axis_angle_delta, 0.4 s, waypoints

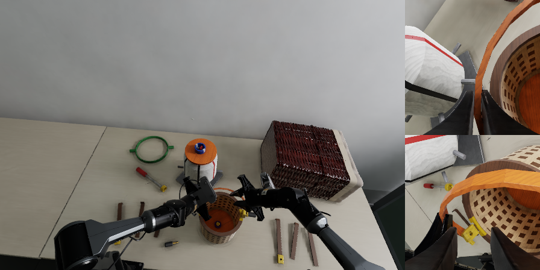R 236 -84 235, 26 61 -74, -62 -48 -62, 30. L 269 25 197, 65 -41 -64, -73 -55 -40, 7. Camera -111 36 962, 66 2 -75, 6 -100 3

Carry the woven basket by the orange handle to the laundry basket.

right position: 3.2 1.8 0.2; rotation: 0.43 0.48 -0.77 35.7; gripper: 3.0
left position: 0.0 0.0 0.0; gripper: 0.0
